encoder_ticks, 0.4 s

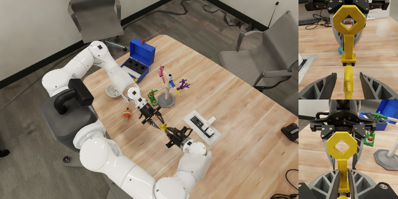R joints 20 -18 -53 -90 61 -33 60, 348 -212 178, -3 87 -49, 99 9 11, 12. L joints 6 -62 33 -104 -68 -10 2, 347 -164 150, 13 -92 -38, -99 -10 -11, 33. Camera 44 -447 1146, 31 41 -86, 79 -61 0
2276,1848,1442,1023,2745,1676,2729,12,2112,1343,2422,868,1274,1933,2065,33

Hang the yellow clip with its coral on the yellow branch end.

2280,1850,1442,1016,2729,1686,2713,4,2101,1366,2428,849,1279,1932,2058,33
